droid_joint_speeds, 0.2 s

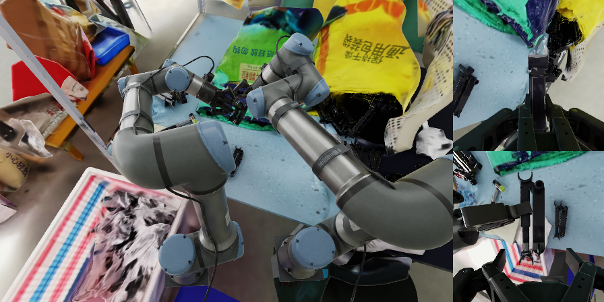R joints -67 -86 -104 -68 116 52, 467 -27 308, 1 47 -88, -45 -78 -43, 88. L joints -77 -106 -93 -106 42 22, 528 -7 244, -21 -82 -53, 22 -57 79, 22. Camera -120 48 1013, 51 -1 -86, -4 -100 -2

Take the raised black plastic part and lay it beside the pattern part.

[0.00, -0.01, -0.02, 0.03, 0.01, 0.00, 0.00, 0.00, 0.00, 0.00, 0.00, 0.00, 0.00, 1.00]
